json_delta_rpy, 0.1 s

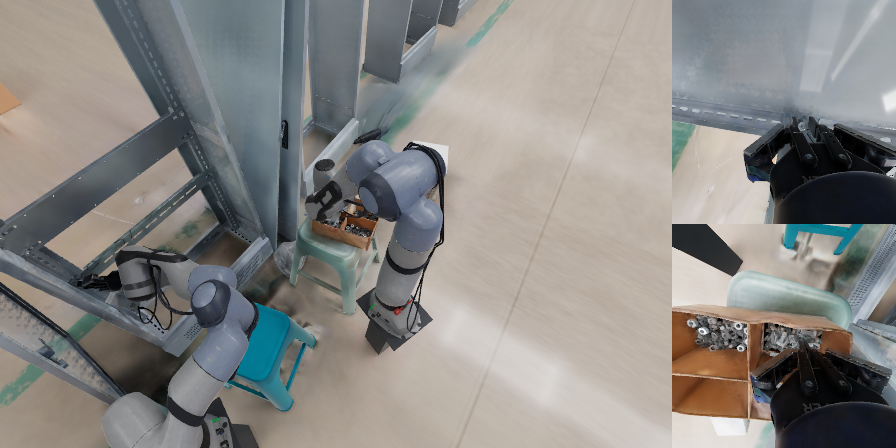R 417 -383 67, 1 1 -100, 74 67 1, 4. L 657 513 122, 50 86 -11, -4 16 99, 27. Camera -227 20 1208, 44 -31 -84, -58 -82 0

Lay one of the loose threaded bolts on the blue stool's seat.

{"right": {"position": {"x": -0.2, "y": -0.8, "z": 12.7}, "rotation": {"roll": -0.1, "pitch": 0.1, "yaw": 0.1}, "grip": 0.00}, "left": {"position": {"x": -6.9, "y": -9.9, "z": 0.7}}}
